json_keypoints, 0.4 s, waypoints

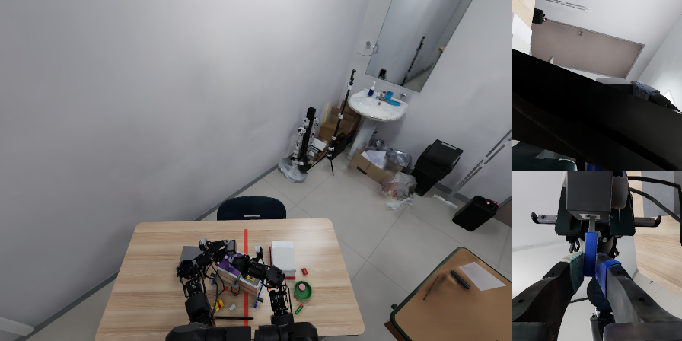R 309 53 287, 43 88 -19, -13 -15 -98, 9. L 393 74 267, 54 -84 4, 18 17 97, 28. Camera -86 -20 1222, 70 -3 -71, -3 -100 2
{"right": {"points": [257.7, -52.5, 309.5, 311.2, 55.5, 300.7, 307.4, 51.3, 272.6]}, "left": {"points": [327.6, 174.7, 261.8, 397.3, 78.2, 290.1, 388.4, 70.1, 243.7]}}

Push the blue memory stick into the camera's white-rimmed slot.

{"right": {"points": [269.9, -52.6, 307.3, 323.3, 54.5, 294.3, 320.7, 51.5, 274.7]}, "left": {"points": [326.4, 174.0, 261.3, 394.2, 75.7, 276.6, 390.7, 72.3, 257.2]}}
